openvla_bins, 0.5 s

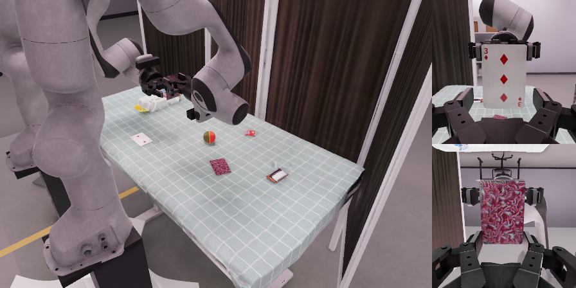R -145 -222 1044, -65 -43 62, -76 37 -54, 52. L -161 -189 1092, 65 43 -63, -76 38 -53, 76. Camera 679, 0 -83 -56

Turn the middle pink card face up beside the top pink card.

128 128 128 128 128 128 127 128 128 128 129 129 127 142
